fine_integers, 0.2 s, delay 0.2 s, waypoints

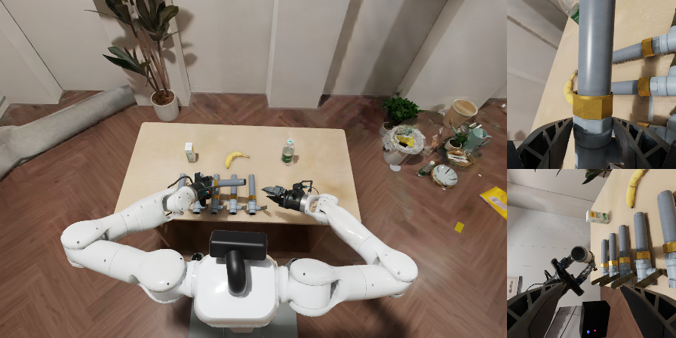R 392 -83 218, 36 89 -28, 1 -30 -95, 60. L 459 164 160, 67 -41 -62, -74 -23 -64, 40. Camera -153 -35 1273, 54 1 -84, 6 -100 2
39203,-8279,21802,-18502,2425,-3498,5978,45945,16393,15954,-19573,18363,-12740,3990

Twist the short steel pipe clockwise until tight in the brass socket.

38650,-9112,22402,-18668,1649,-4075,6013,44656,21327,15954,-22481,15235,-11446,2208
